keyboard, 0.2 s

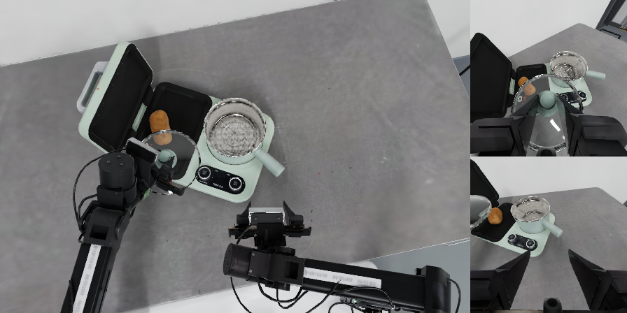R 71 927 140, 0 62 78, 100 0 0, 72. L -158 878 243, 34 65 68, 89 0 -45, 30. Camera 1120, 0 96 27, 100 0 0

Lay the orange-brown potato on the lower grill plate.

R> d30 s18 k2 e2 L> d43 f5 w29 x30
